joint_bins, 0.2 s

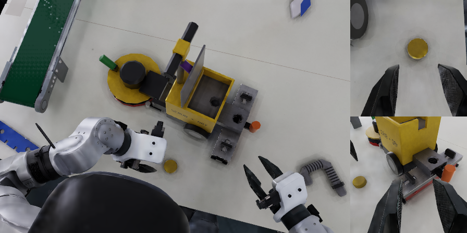R joints 29 -51 -4 -19 39 -6 36, 205 -166 121, 68 65 -32, 68 -73 -4, 30. L joints -24 42 -40 -33 5 52 -59, 179 28 55, 0 -57 -82, -100 0 1, 42. Camera 83 -36 761, 27 7 -96, 24 -97 0

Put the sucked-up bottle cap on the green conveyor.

127 128 128 132 129 125 131 92 129 129 130 128 127 126 128 131
